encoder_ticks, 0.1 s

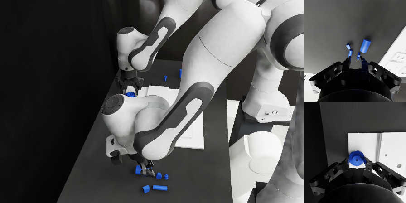R joints 8 33 -8 -113 9 146 37, 610 -253 35, 0 0 -100, -100 -4 0, 50. L joints -11 12 10 -135 -12 130 -51, 438 222 95, -28 -13 -95, 27 -96 5, 32. Camera 345 798 880, 11 -76 -64, -99 -15 0
2138,2428,1952,759,2146,3712,2468,50,1926,2179,2161,511,1909,3525,1463,32

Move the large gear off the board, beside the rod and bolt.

2138,2427,1952,757,2146,3712,2469,50,1894,2063,2149,344,1991,3698,1453,32
